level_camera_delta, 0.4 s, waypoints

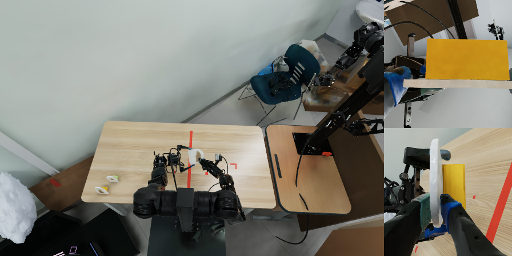R 70 1126 506, -72 14 68, 51 78 38, 5. L 26 1150 530, 97 11 20, -15 -33 93, 93. Camera 1290, 2 84 54, 100 -2 0

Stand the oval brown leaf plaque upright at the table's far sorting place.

R500499500500500499495 L477497495500501500501
